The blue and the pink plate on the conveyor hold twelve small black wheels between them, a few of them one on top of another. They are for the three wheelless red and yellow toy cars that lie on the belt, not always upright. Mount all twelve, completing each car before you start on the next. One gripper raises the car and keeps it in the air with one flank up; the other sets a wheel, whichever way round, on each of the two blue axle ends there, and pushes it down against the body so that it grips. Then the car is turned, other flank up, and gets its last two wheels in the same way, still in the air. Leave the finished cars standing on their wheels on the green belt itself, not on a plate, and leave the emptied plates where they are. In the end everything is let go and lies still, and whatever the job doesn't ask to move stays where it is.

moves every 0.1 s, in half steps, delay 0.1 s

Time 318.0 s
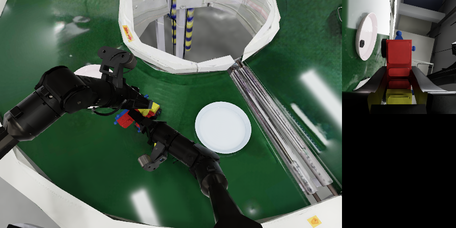C565 R471657328423507564519597513031 L475646333530584545408514535027

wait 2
L500502500
L500504500
L501506502499500502490
L502506501
L502510501
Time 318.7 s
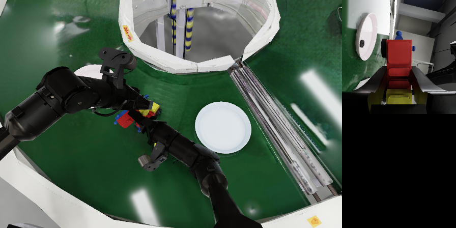C565 R471657328423507564519597513031 L475647333530584545407514535027

L502512501497500503490
L501518504
L503520503497500505490
L503520503
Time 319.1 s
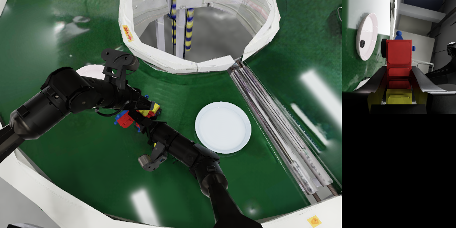C565 R471658328423507564519597513031 L476649334529585544407513535027

R499496498 L503520503497500505490
R499492498 L501516504
R499490498 L501514504
R498488499 L499510502
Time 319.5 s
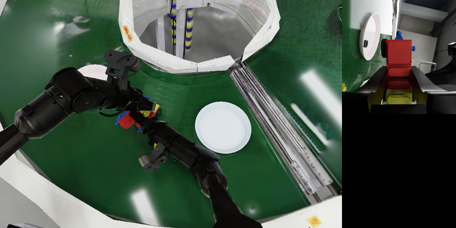C565 R472659328424508564520597511031 L476651334528586543407513535027

R495486497 L499508502
R495486497 L497508503
R495486497 L496504501
R495486497 L496500499499498502490
R495486497505498503490 L496494499500498500490
R495486497 L494490500
R495486497 L494492500
R497488497 L494492500
R497488497 L494494500
R495488497 L496494499
R495490497 L496494499
R497490497 L495494497
R495490497 L496494499
R497490497 L496494499
R497490497 L494494500
R495490497 L496494499
R495490497 L496496499
R497490497 L496494499
R498490499 L496496499
R495490497 L495494497501500502514
R498490499 L493492496501500502511
R498490499 L493490496502500499509
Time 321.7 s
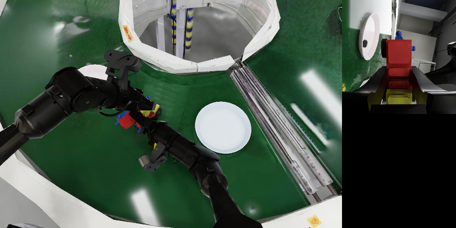C565 R472659328424508564519597511031 L476650334528586543407513535032

R498492499 L491490496
R498494499 L491488496
R498494501 L493486498
R498496501 L486466487502500499500
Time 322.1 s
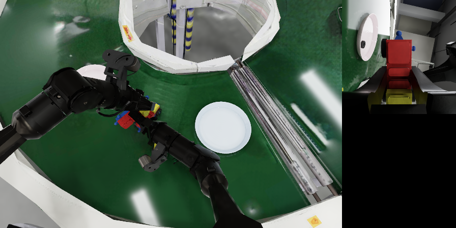C565 R471658327423506564519597512031 L476650334529585543407513535037

R500496500 L482442478504500499500
L473420476507500496500
L469410477509500493500
L461442509508510500500
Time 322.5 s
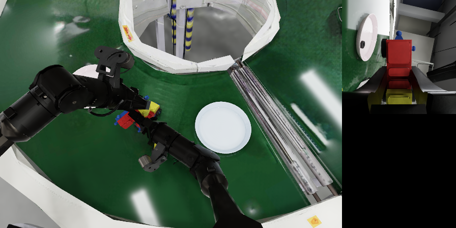C565 R471658327423506564518597513031 L474642331530584545407514535037

L453480540507518509500
L446508561504524515500
L447526564503526518500
L452536561500528516500
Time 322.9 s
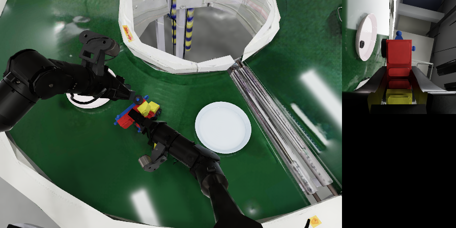C565 R471657327423506564518597513031 L465639339531584545411508545037

L456540558502528514500
L469528540501520510500
L473532537498518509500
L473538539498518507500
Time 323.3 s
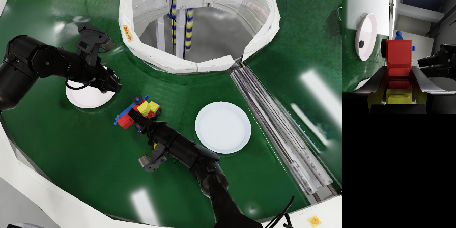C565 R471657327423506564519597513031 L458645348530586542416502555037

L469548540496520507500
L475538530495516505500
L476538527495514504500
L476542525492516502500
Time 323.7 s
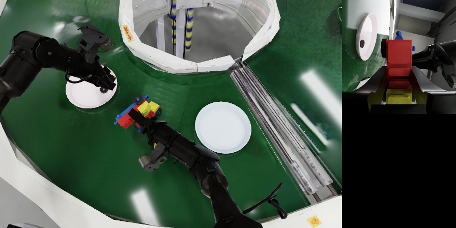C565 R472657327423506564519597513031 L453654355528588538422498562037

L473552528492518502500
L480542518492514502500
L475542515492514500500
L474542518492514500500
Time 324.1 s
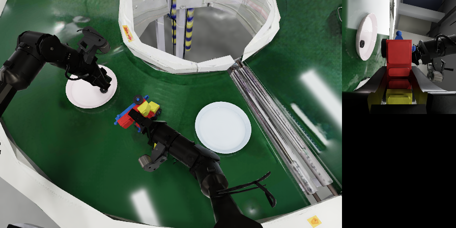C565 R471657327423506564519597513031 L447664360528590533426498568037

L472548520491516498500
L478536512493512498500
L482532509495510495500
L488526510498508494500
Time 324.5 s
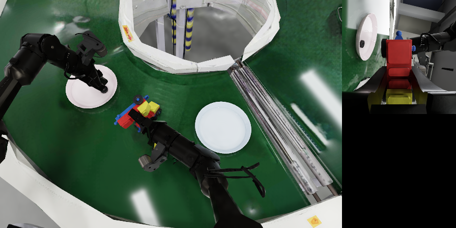C565 R471657327423506564519597513031 L442674364528592529431498572037

L492526510500508494500
L496524507498506494500
L501516502498506494500
L503510495496502495500
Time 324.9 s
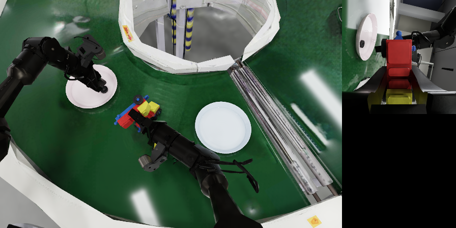C565 R471657327423506564519597513031 L439680368529591529434497575037

L508506492496502493500
L509506489496502493500
L511506487496502493500
L509504487496500495500
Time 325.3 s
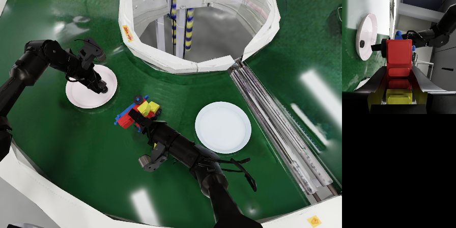C565 R471657327423506564519597513031 L439684368530591529435497576037

L510494483495500495500
L513486478495502495500
L511484480495502495500
L509484481495502495500
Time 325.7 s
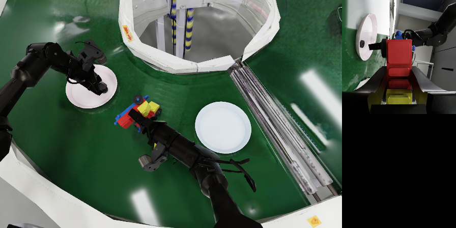C565 R471657327423506564519597513031 L438685368529591528435498576037

L508480483495502495500
L508480483495502495500
L510480483495502495500
L510480485496502495500
L508480485496502495500
